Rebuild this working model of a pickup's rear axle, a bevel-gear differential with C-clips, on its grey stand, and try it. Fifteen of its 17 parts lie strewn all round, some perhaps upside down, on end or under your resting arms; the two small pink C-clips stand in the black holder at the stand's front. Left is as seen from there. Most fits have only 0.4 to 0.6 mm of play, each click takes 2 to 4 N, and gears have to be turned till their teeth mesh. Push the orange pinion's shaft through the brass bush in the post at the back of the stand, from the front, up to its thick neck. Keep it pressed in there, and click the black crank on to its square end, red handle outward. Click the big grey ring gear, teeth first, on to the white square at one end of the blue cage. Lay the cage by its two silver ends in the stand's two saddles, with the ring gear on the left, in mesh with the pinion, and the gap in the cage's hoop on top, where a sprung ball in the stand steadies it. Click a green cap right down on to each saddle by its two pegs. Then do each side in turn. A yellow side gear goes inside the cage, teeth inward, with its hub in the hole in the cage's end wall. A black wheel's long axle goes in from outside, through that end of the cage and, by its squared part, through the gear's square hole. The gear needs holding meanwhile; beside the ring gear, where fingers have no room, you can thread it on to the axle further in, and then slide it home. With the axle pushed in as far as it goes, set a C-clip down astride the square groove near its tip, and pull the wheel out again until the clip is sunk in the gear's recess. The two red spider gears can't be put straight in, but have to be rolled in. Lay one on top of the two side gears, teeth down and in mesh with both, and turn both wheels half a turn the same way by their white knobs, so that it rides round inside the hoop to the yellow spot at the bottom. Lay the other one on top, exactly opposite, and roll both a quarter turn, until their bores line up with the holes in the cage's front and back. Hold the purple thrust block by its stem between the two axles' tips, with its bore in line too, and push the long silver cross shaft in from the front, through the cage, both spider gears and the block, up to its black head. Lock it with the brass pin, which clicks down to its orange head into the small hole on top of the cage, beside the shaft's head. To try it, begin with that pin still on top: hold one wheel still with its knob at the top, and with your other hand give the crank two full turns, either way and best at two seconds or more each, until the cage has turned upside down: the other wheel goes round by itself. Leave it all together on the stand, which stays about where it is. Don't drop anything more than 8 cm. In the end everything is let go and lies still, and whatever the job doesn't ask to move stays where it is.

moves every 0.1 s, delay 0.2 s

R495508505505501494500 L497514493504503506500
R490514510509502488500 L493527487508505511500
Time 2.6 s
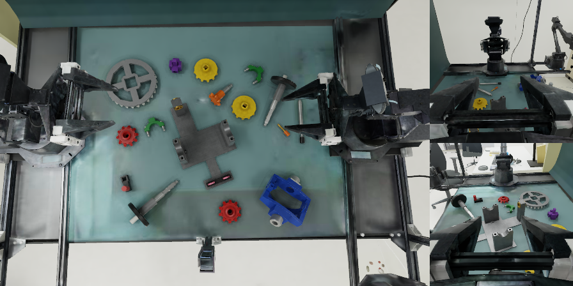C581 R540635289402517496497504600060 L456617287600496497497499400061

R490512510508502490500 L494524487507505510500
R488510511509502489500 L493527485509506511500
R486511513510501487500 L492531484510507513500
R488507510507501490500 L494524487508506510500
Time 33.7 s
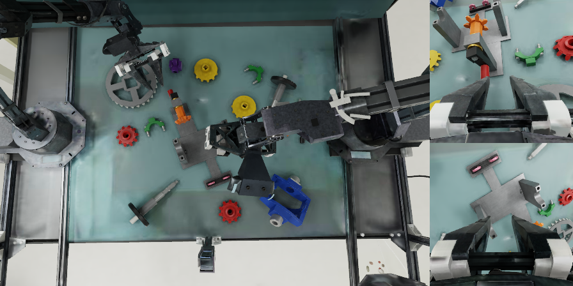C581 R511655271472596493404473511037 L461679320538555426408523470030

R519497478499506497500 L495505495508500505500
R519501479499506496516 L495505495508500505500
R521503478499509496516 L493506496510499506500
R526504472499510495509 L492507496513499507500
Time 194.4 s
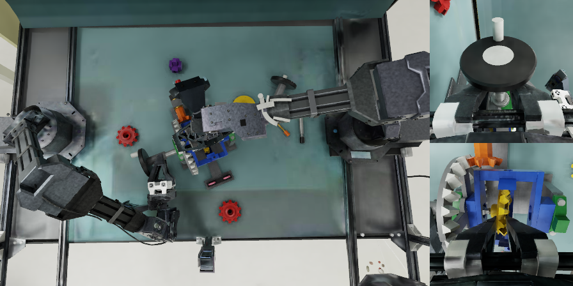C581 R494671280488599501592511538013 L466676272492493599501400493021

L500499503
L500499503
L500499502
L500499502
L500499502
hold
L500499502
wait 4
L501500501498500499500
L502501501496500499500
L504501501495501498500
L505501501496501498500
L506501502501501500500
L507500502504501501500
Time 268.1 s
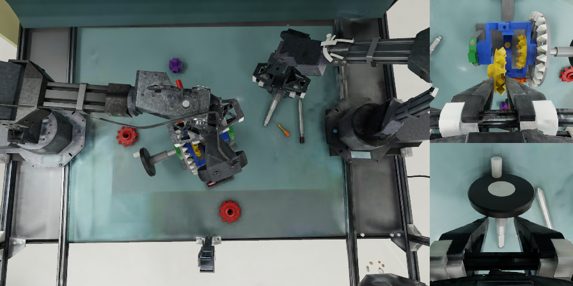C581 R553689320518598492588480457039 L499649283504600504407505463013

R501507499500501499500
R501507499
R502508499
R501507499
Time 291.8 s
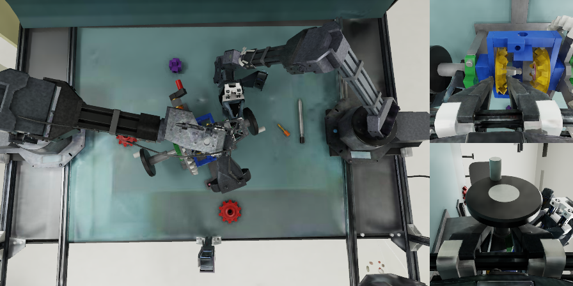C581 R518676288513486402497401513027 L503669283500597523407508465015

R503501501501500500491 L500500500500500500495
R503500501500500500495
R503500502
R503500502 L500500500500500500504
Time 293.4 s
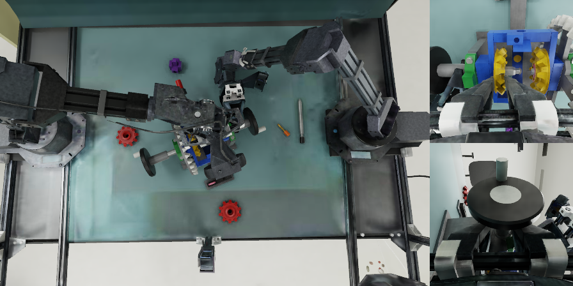C581 R519676288513486402497401514026 L503670285508600502407508464013

hold
hold
hold
hold
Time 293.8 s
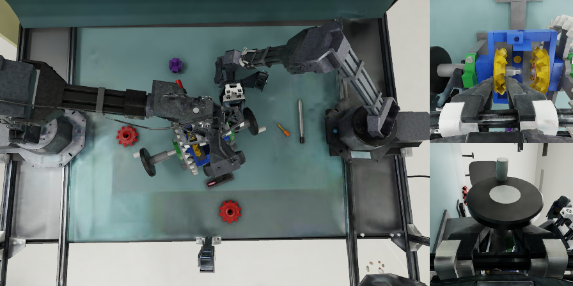C581 R519676288513486402497401513026 L503670285509600501407509464013

hold
hold
L500499500500500500514
hold
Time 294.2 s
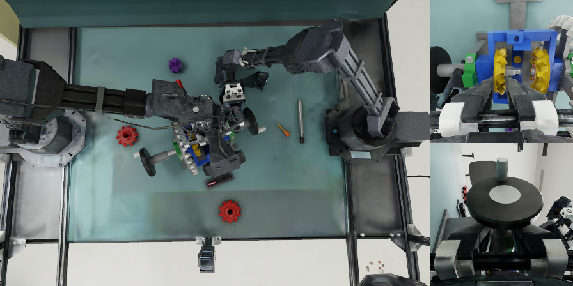C581 R519676288513486402497401513026 L503670285509600500407509464013

L501499500500500500496
L500499501500499500489
L501499501501500500493
hold
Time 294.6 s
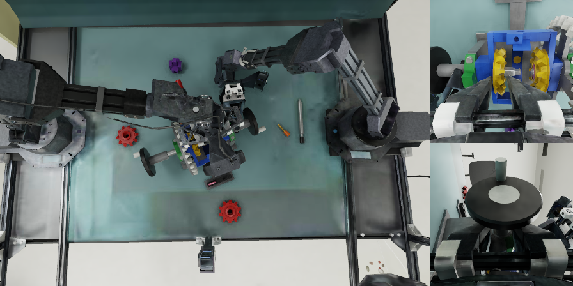C581 R519676288513486402497401513026 L503670285509600500407508464015

hold
hold
L501499499500500499507
L501499500500500499507
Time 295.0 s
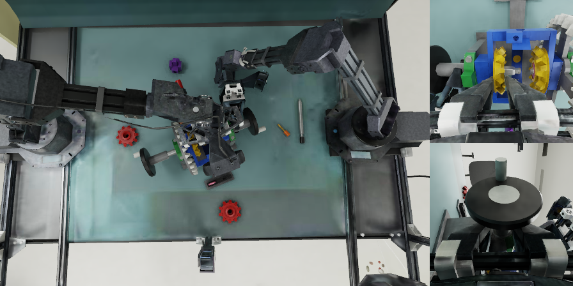C581 R519676288513486402497401513026 L502670285509600501407508464014

hold
hold
hold
hold
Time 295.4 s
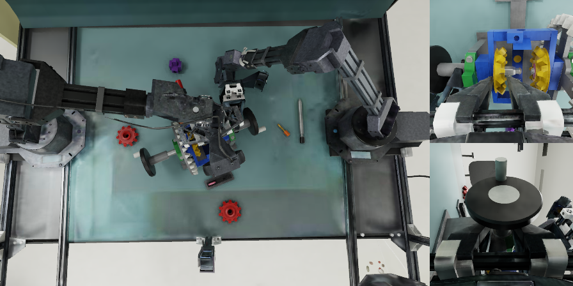C581 R519676288513486402497401514026 L503669285509600501407509464020

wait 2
L499490500
L498484500
L499479501
L499485499
L500488500
L500489500
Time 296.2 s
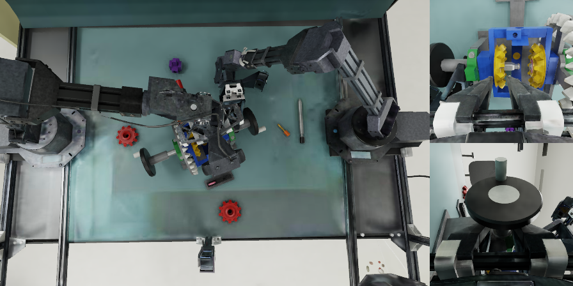C581 R519676288513486402497401514026 L502665285509600501407509464020

L500488499
L500488500
L500489500
L500489499
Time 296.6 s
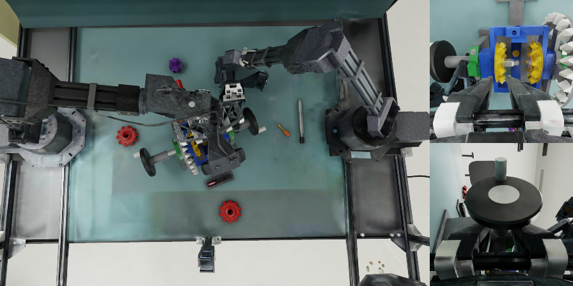C581 R519676288513486402497401514026 L502661285509600501407509464020

L500490500
L500493499
L500495499
L501498499
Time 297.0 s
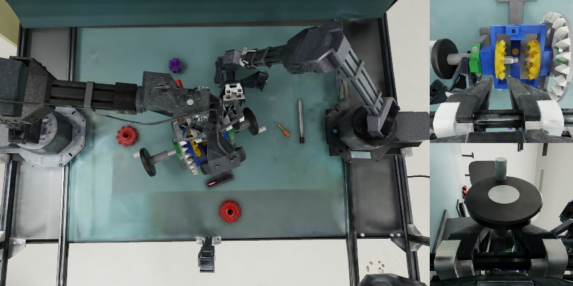C581 R519676288513486402497401514026 L502659285509600501407509464020

L501498500
L501498500
hold
hold
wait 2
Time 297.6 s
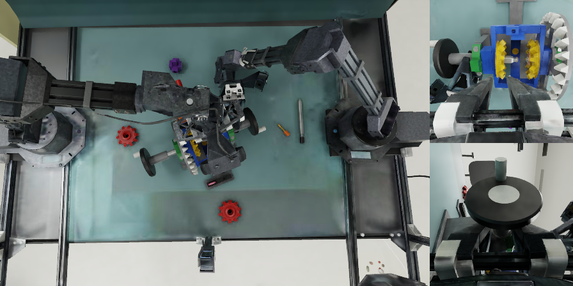C581 R519676288513486402497401514026 L502658285509600501407509464020

hold
L502501486502499502500
L503502471504499504500
L503505464504500505500
L503516460504501506506
L504522464505500506506
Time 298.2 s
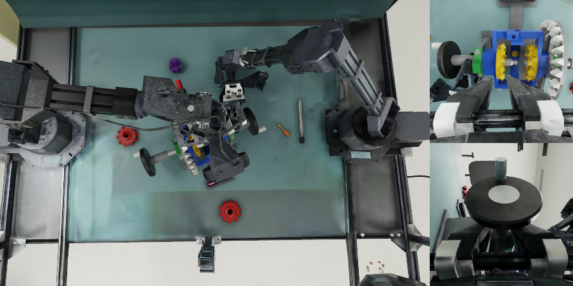C581 R519676288513486402497401513026 L503656278508600504407509463020

L503524470505500506500
L503529472504500506507
L504533473504500505507
L503533477504500505500
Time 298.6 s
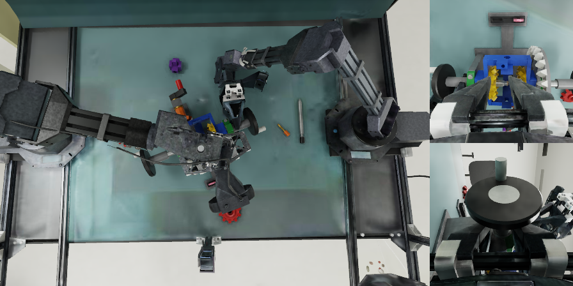C581 R519676288513486402497401513026 L504663266502600508407505463030

L502534477504500504500
L501534478504500504500
L501532481503500504500
L500525486502500503500
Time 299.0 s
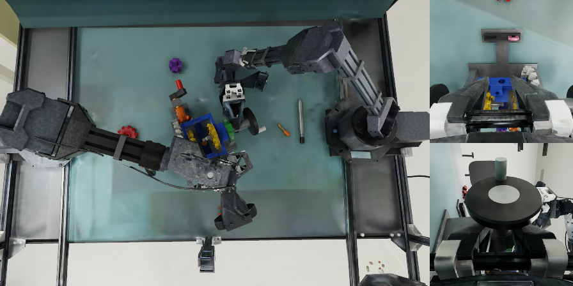C581 R519676288513486402497401513026 L505672258498599512407503463032

L497521488
L496517491
L494517491
L492517492502501503500
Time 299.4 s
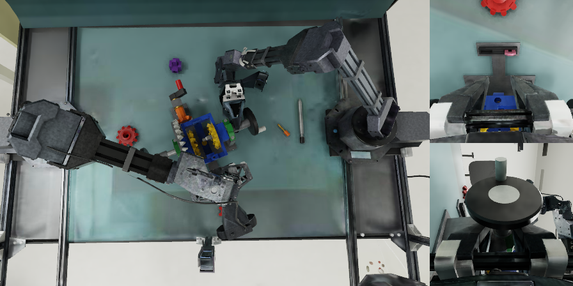C581 R519676288513486402497401513026 L505676254498599512407503463032

L492518494502500503500
L491517494502500503500
L492517495502500503500
L492516494502500503500
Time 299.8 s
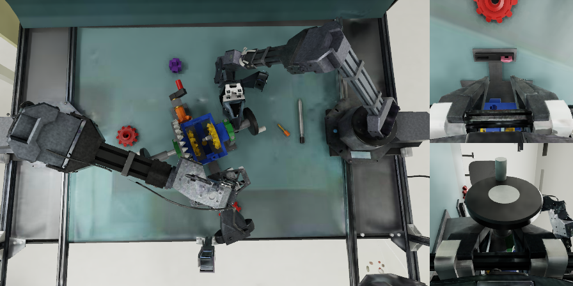C581 R519676288513486402497401513026 L504679252498599512407503463032

L493515495502500502500
L493514498502501502500
L495512500
L496509501
